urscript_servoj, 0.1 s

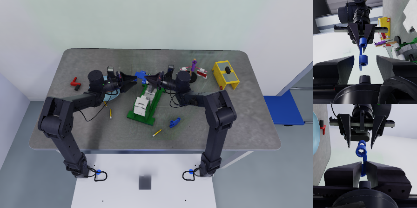R joints 20 111 59 55 -52 82, 406 -6 246, 29 95 9, -16 -4 99, 6. L joints -14 101 54 47 59 -79, 395 51 238, 30 -95 -2, 14 6 -99, 43. Camera -166 -34 928, 52 -2 -85, -1 -100 2
servoj([0.3544, 1.9348, 1.0290, 0.9592, -0.9087, 1.4328]) # right
rq_move(238) # right
servoj([-0.2486, 1.7555, 0.9417, 0.8142, 1.0306, -1.3816]) # left
rq_move(131) # left

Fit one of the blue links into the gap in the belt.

rq_move(255) # right
servoj([-0.2438, 1.7519, 0.9399, 0.8172, 1.0343, -1.3817]) # left
rq_move(127) # left
